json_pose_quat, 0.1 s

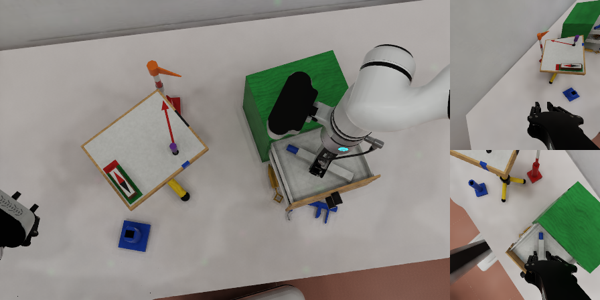R 326 -196 140, 0 0 -100, 77 -64 0, 28. L 341 294 231, 52 -8 -85, -70 -62 -36, 25. Camera 171 13 935, 25 -6 -97, -23 -97 0
{"right": {"position": [0.326, -0.196, 0.140], "rotation": [0.001, -0.906, -0.423, -0.001], "gripper": 0.028}, "left": {"position": [0.341, 0.294, 0.231], "rotation": [0.083, -0.862, 0.429, -0.258], "gripper": 0.025}}

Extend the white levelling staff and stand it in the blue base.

{"right": {"position": [0.327, -0.196, 0.133], "rotation": [0.000, -0.906, -0.423, -0.003], "gripper": 0.029}}
